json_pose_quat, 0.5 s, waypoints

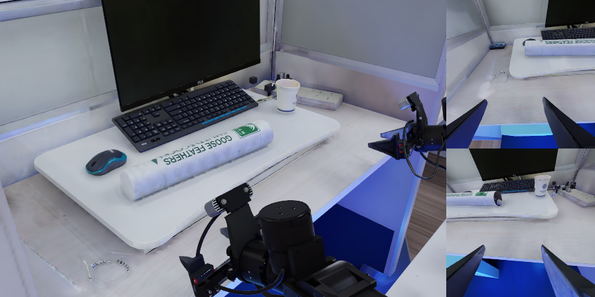R 230 -256 52, 93 17 -32, 14 -98 -14, 88. L 250 284 62, 94 2 -33, 2 -100 -2, 88. Camera -117 614 516, 62 -62 -49, -71 -70 0
{"right": {"position": [0.230, -0.256, 0.052], "rotation": [0.097, -0.811, -0.014, -0.577], "gripper": 0.088}, "left": {"position": [0.250, 0.284, 0.062], "rotation": [0.012, -0.815, -0.004, -0.580], "gripper": 0.088}}

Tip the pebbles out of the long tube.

{"left": {"position": [0.324, 0.212, 0.099], "rotation": [-0.047, -0.842, -0.260, -0.470]}}
